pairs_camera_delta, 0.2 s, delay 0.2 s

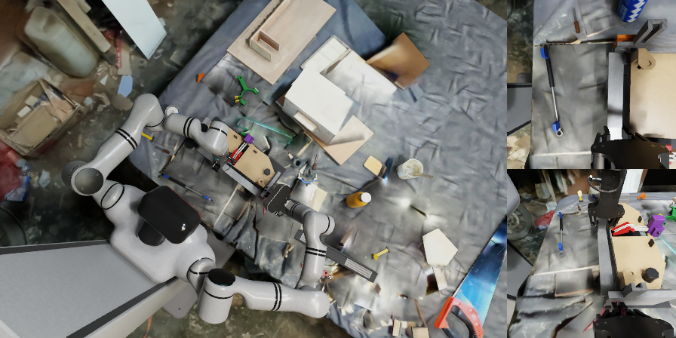R 56 99 1251, -42 -18 89, 61 -78 14, 10. L -116 -15 1265, -4 25 97, 60 -77 22, 27. Camera 1321, 0 -17 -98

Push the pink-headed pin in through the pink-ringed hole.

R: position x=+1 y=+1 z=+0 rotation rx=-0.1 ry=+0.0 rz=-0.1 grip=+15 | L: position x=+0 y=+0 z=+0 rotation rx=+0.0 ry=+0.0 rz=-0.1 grip=-27
